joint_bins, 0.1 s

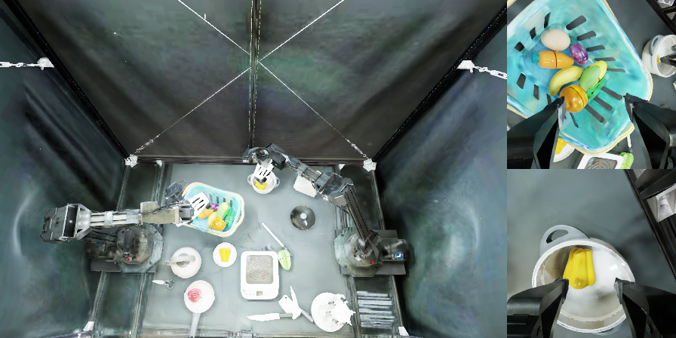R joints -43 40 -25 9 76 -14, 325 -66 51, -11 7 -99, 85 -50 -13, 52. L joints 9 -21 33 26 63 -127, 129 185 192, 42 -21 -88, 51 -75 42, 60. Camera -209 9 1242, 44 -2 -90, 1 -100 3

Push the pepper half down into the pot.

128 128 128 128 128 128 194 136 139 129 128 127 128 229
